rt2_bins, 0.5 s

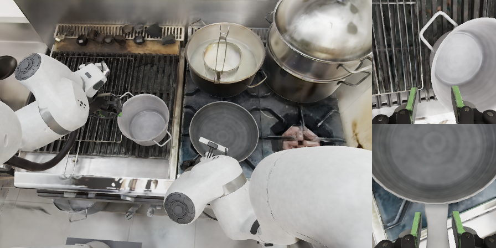R 315 -34 98, 51 -19 -84, -34 -94 0, 37. L 457 289 174, 20 -20 -96, 1 -98 21, 42. Camera 71 -7 928, 43 6 -90, 7 -100 -3

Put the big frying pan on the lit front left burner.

0 128 128 128 128 128 128 254 128 128 128 128 128 128 127
